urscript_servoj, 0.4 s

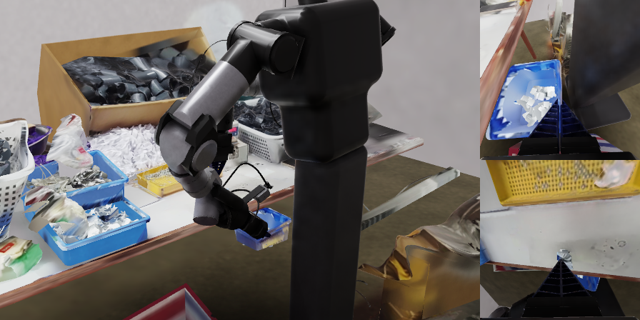R joints -56 -10 57 -83 -48 86 -11, 288 81 65, 2 16 -99, -14 -98 -17, 0. L joints -14 53 -75 -90 -55 -23 37, 80 73 -48, -11 -78 -61, -98 19 -6, 4. Camera -890 1245 816, 63 -68 -38, -74 -68 0
servoj([-0.9833, -0.1738, 1.0035, -1.4438, -0.8332, 1.4997, -0.1846]) # right
rq_move(255) # right
servoj([-0.2501, 0.9247, -1.3069, -1.5741, -0.9609, -0.3949, 0.6421]) # left
rq_move(244) # left

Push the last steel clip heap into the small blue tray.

servoj([-1.0519, -0.0914, 1.0973, -1.1296, -0.8845, 1.3535, -0.2691]) # right
servoj([-0.1356, 0.9832, -1.1692, -1.5375, -0.8623, -0.4929, 0.7826]) # left
rq_move(255) # left
